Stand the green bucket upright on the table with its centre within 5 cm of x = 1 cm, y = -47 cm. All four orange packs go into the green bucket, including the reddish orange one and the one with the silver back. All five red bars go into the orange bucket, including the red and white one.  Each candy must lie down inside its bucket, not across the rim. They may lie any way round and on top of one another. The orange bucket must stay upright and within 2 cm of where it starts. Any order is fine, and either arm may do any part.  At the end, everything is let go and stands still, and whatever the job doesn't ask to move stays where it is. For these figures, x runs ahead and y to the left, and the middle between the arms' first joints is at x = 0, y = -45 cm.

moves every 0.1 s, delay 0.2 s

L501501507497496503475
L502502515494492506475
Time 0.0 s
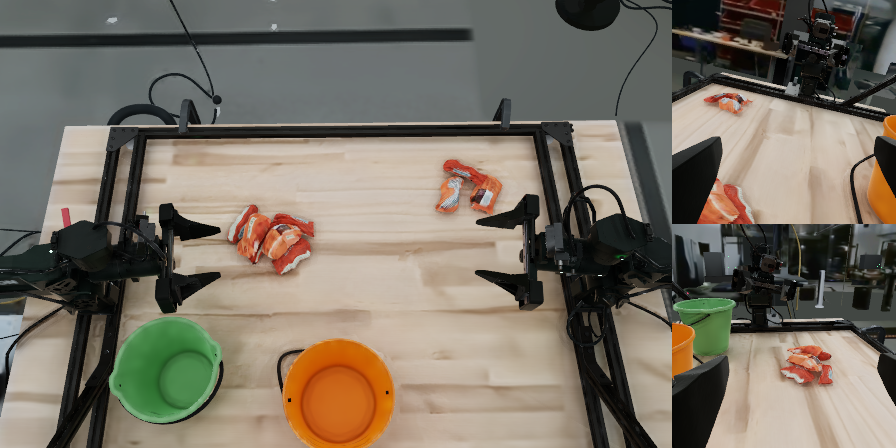C567 R557713328401499511511498599080 L455718330599506512513479403080

L502506515491489508484
L501513510490488509500
L500516508490487510500
L500516509491486510500
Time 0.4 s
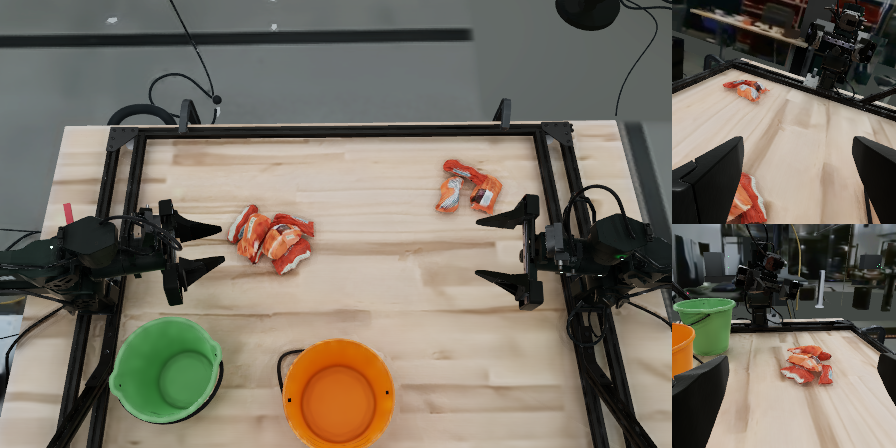C567 R557713328401499511511498599080 L455720335596518524528471409056

L500515508491487510500
L500516507490487510500
L500516507490487510500
L501516506491487510500
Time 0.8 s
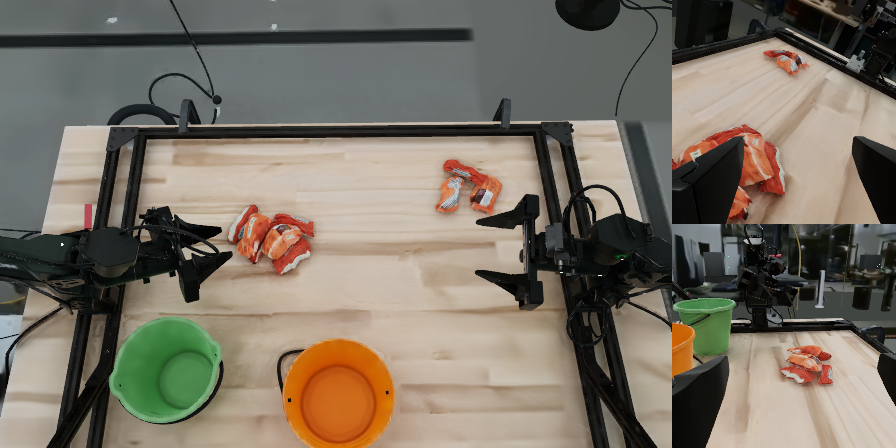C567 R557713328401499511511498599080 L455727338586535537548465420056

L500516507491487510500
L500516506490487509500
L499516506490487509500
L499516506490487510500
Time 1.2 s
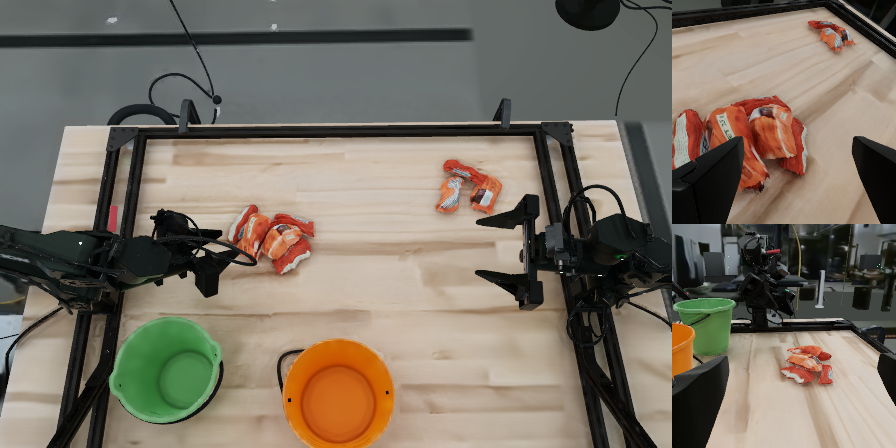C567 R557713328401499511511498599080 L455734341573551545566463435056

L500516506490487510500
L500515505491488509500
L500511503494492506500
L499508503497495504500
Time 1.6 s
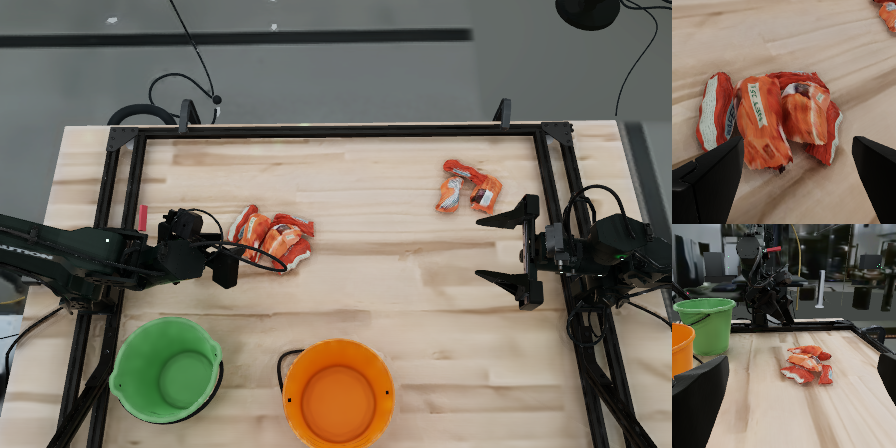C567 R557713328401499511511498599080 L454740343556567549582466453056

L500507503498497503500
L500507502497497502500
L500506502497497502500
L500506502498497502500
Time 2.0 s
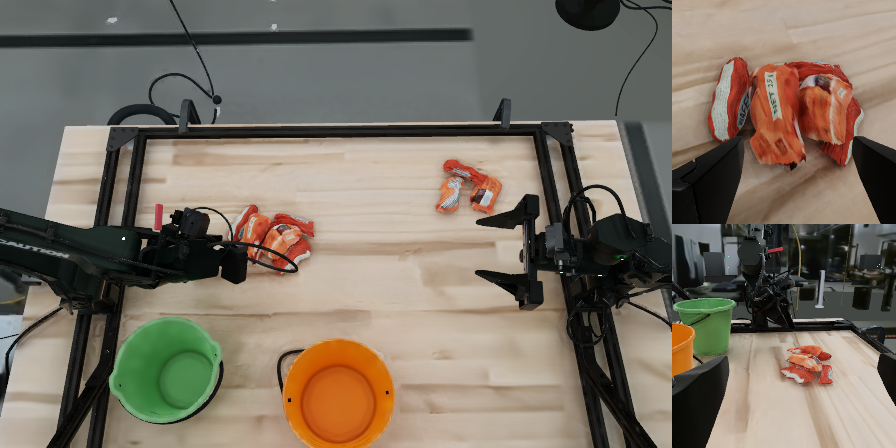C567 R557713328401499511511498599080 L454743344550571550586469459056

L500505502498498502500
L500506501498498502500
L500504501
L500502501
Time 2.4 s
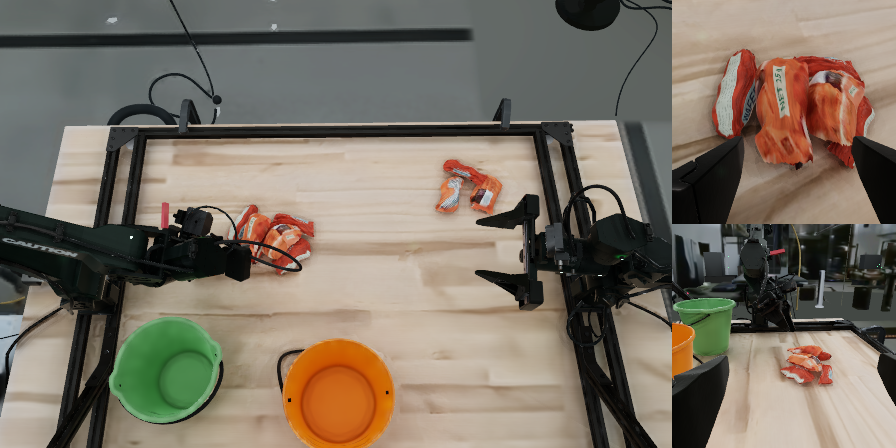C567 R557713328401499511511498599080 L454745345546574549588470462056

hold
hold
hold
hold
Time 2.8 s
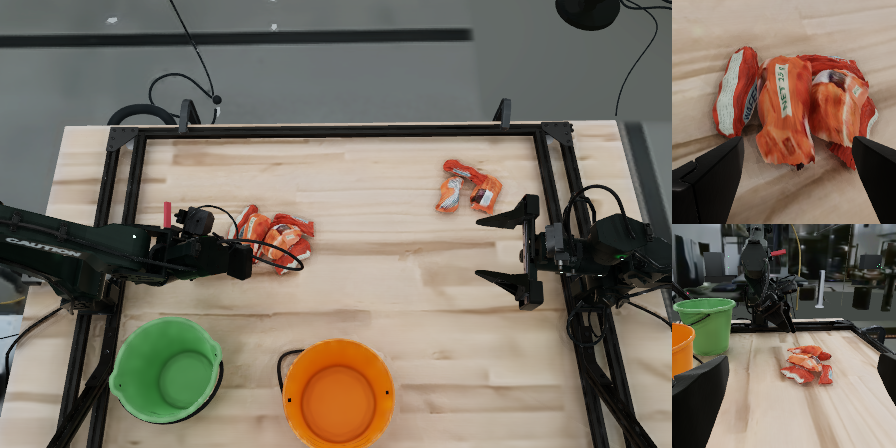C567 R557713328401499511511498599080 L454746345546574549588470463056

L500503501500499501500
L501504502
L502504502500498500500
L501503503
L501503502
L501504503500499500500
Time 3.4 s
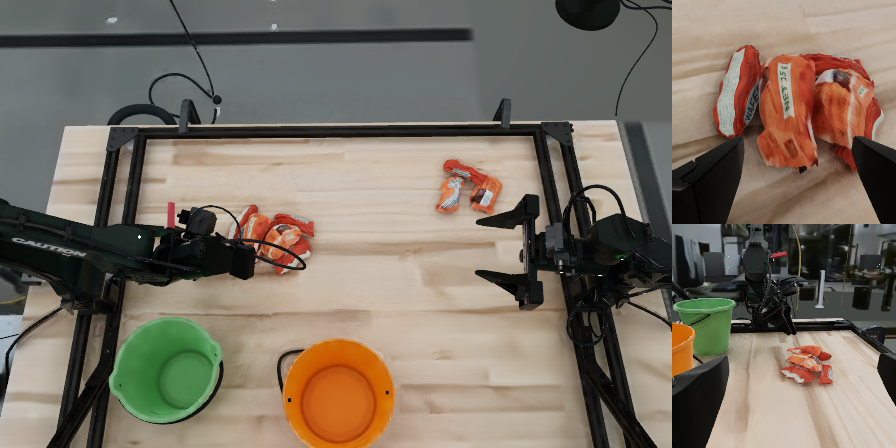C567 R557713328401499511511498599080 L455747345545574550589470465056

L501504502
L501503503500498500500
L501504502
L502504502
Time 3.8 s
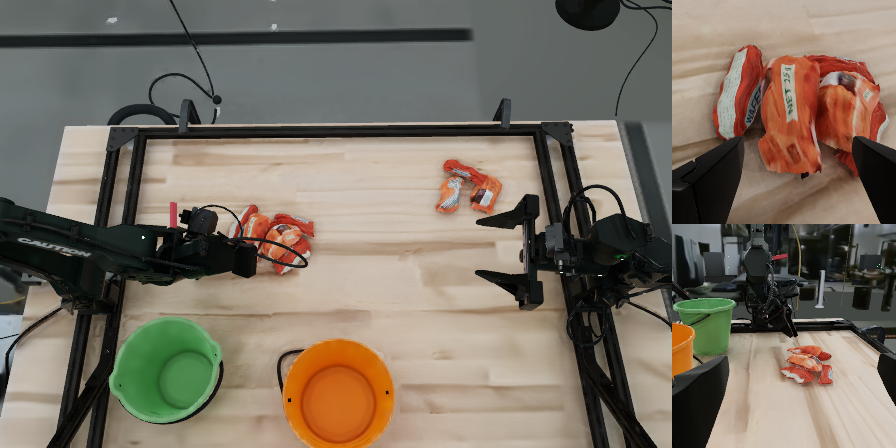C567 R557713328401499511511498599080 L455749346544575550589471466056

L502504503
L501504502
L501504502
L501504502
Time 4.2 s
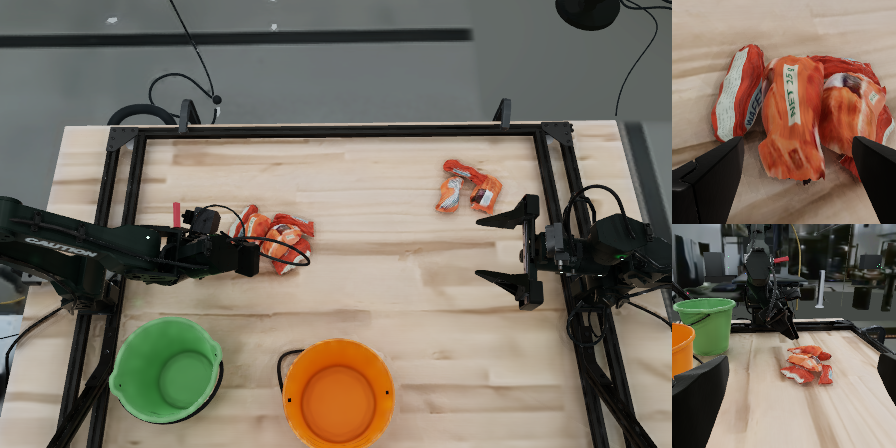C567 R557713328401499511511498599080 L456750347543574551590470467056

L501504502
L501504501
L502504501
L502504501
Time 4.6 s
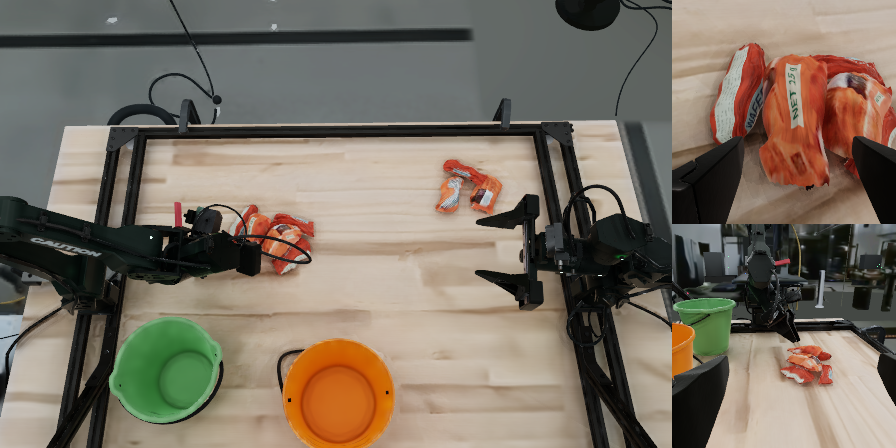C567 R557713328401499511511498599080 L456752348543574551590470467056

L501505502
L501504501
L501504501
L502504501
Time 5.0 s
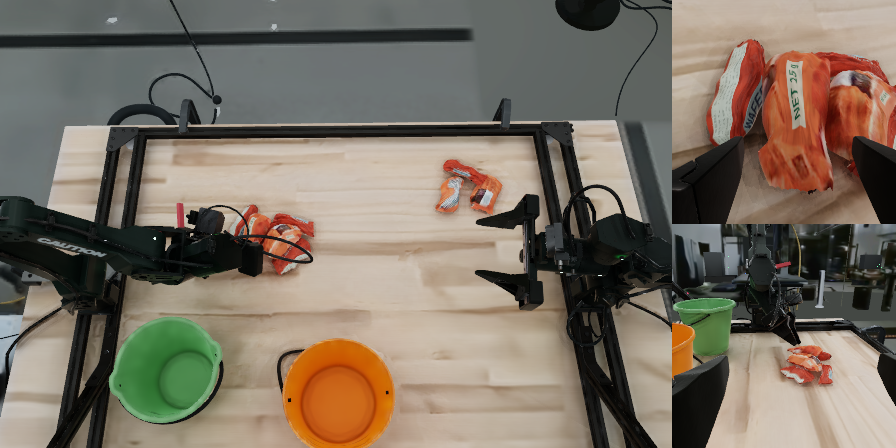C567 R557713328401499511511498599080 L457754349543574551590470467056

L501505501
L501504500
L501504500
L502505500
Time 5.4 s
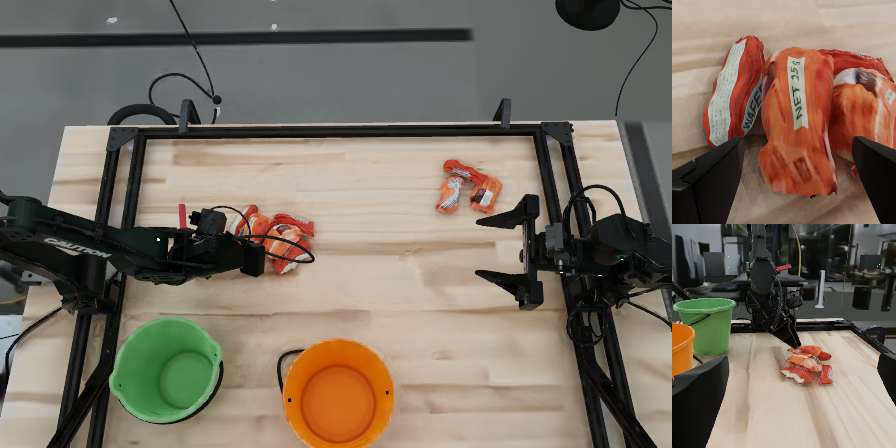C567 R557713328401499511511498599080 L457756349543575551590470467056

L502505501
L501504500
hold
hold
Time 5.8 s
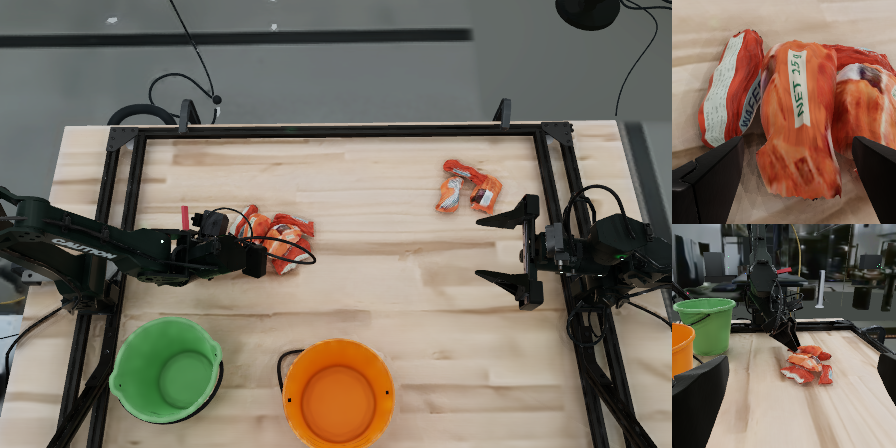C567 R557713328401499511511498599080 L458757349543574551590470467056

hold
hold
L500500500500500500460
L500500500500500500460
L500500500500500500460
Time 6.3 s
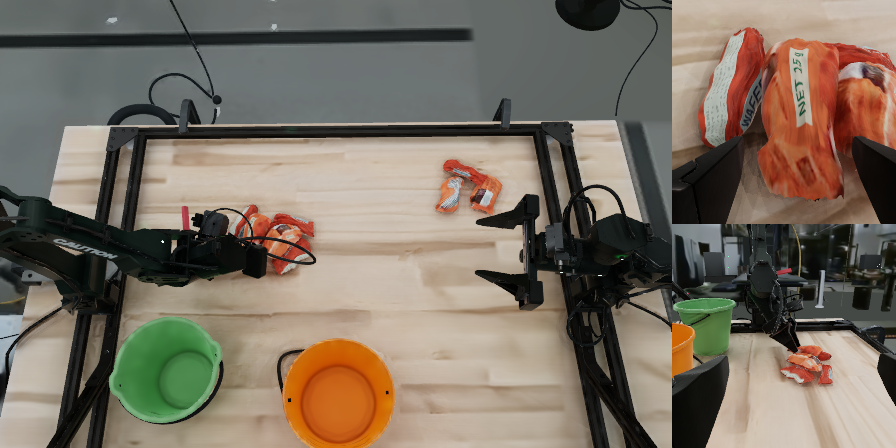C567 R557713328401499511511498599080 L458758349543575551590470467044

L500500500500500500468
L500500500500500500485
hold
hold
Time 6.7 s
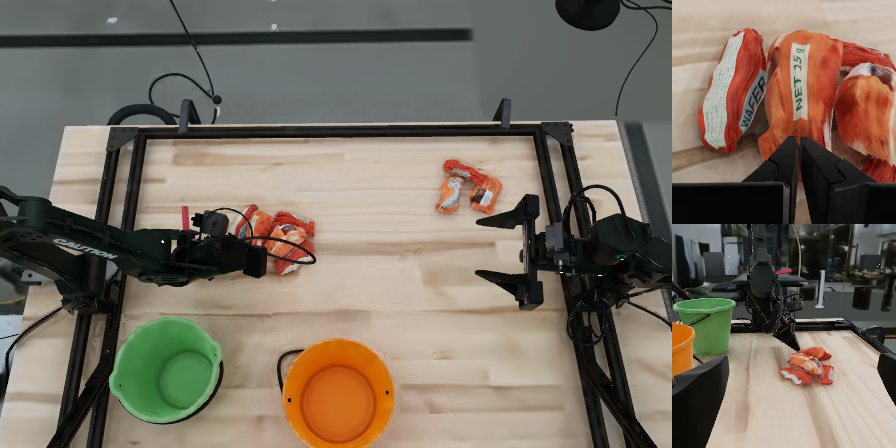C567 R557713328401499511511498599080 L458757349543574551590470467000

hold
L496481489498501502500
L492462478495503505500
L489453473493505508500
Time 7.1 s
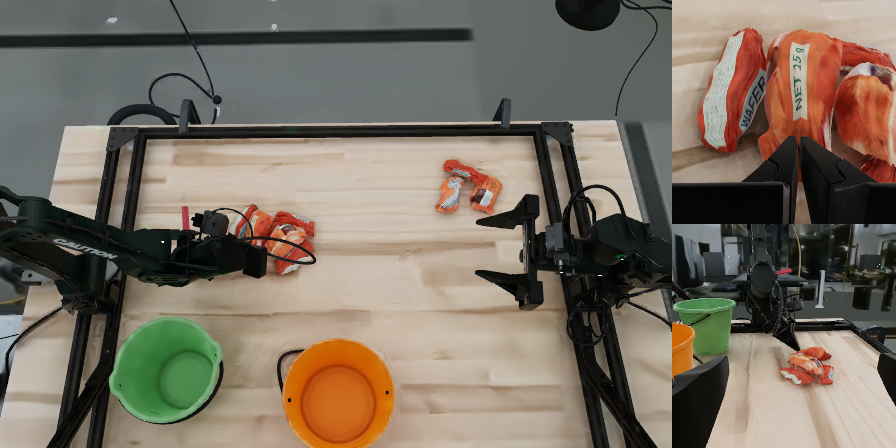C567 R557713328401499511511498599080 L458755347545574550589469466000

L488453473493506509500
L490452472492506508500
L489452472492506509500
L488453472492506509500
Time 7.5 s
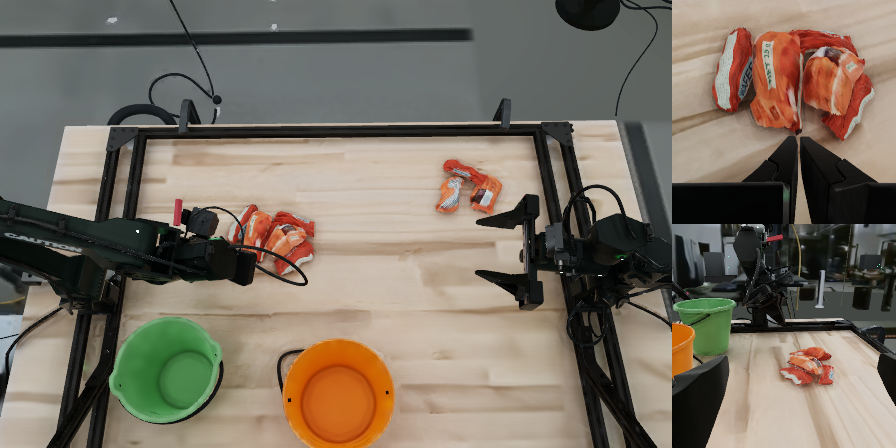C567 R557713328401499511511498599080 L453736336537584539590478462000

L488453471492506509500
L487458467492506506500
L486461463492506502500
L492478477495503500500
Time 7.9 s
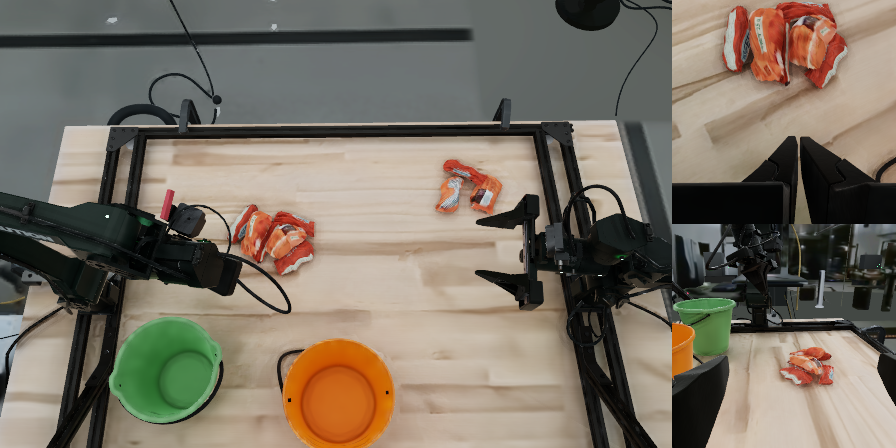C567 R557713328401499511511498599080 L448718324529592526589484457000

L498492493
hold
hold
hold
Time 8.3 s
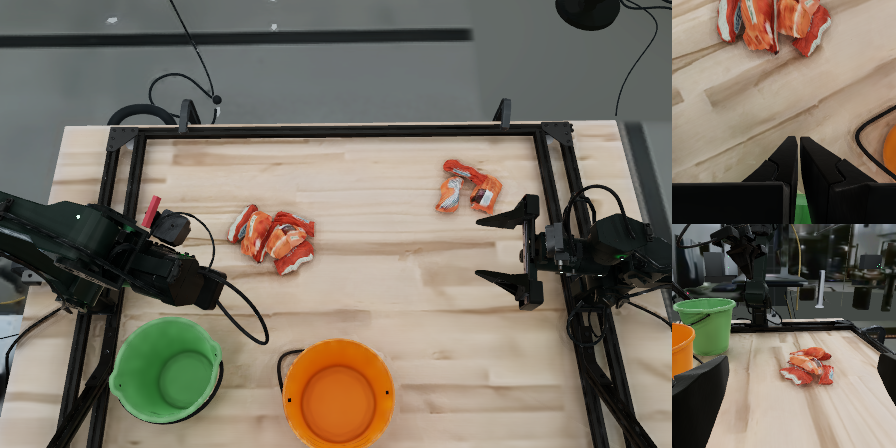C567 R557713328401499511511498599080 L446712318530593522588482456000

hold
L504502514502499498540
L509504529504497496540
L508504526504497497540
L506513520505497496527
L506523519506496495514
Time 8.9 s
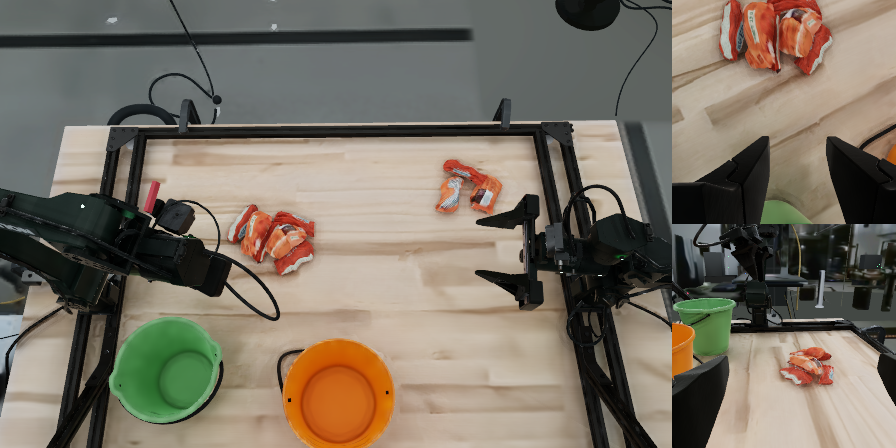C567 R557713328401499511511498599080 L449714326532591526588481457041

L506525519506496495505
L505525518505496495500
L505528518506496494500
L505527517505496495500
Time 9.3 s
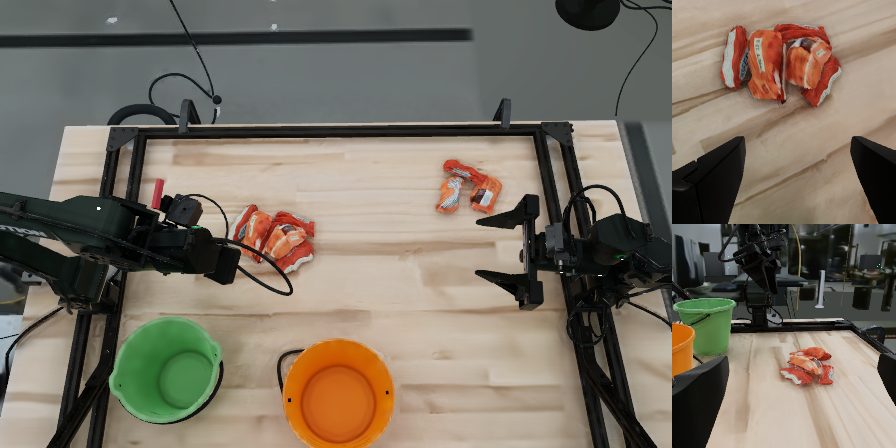C567 R557713328401499511511498599080 L451723333537587534589478461055

L505527516506496495500
L505527516506495495500
L504526515505496495500
L503514509503498497500
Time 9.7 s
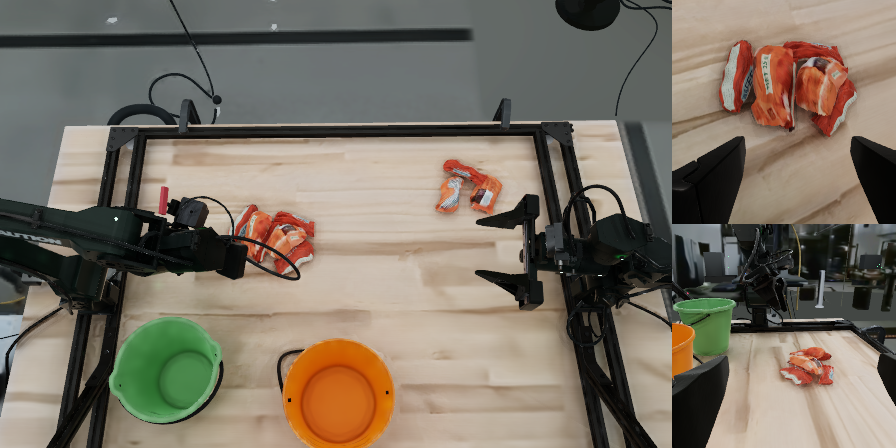C567 R557713328401499511511498599080 L453734340541581543590474464055

L502512507502498498500
L502512507502498498500
L501514508502498498500
L502510506
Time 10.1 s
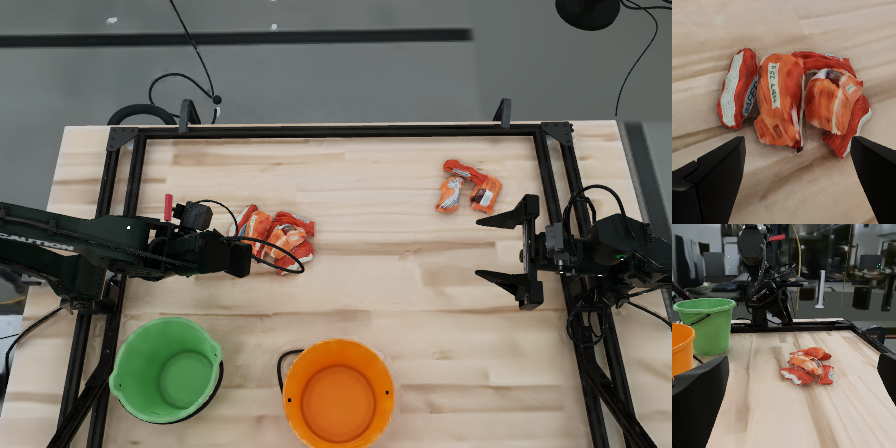C567 R557713328401499511511498599080 L454740343542578547590472466055

L501509505502499499500
L501507504
L501506503
L501504503
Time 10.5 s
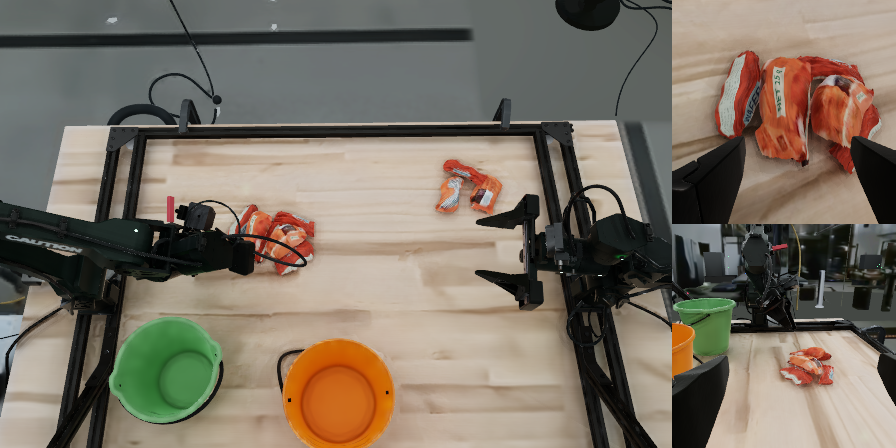C567 R557713328401499511511498599080 L455744345543576549590471467055

L500505503501499499500
L500505503
L500505502
L500502502
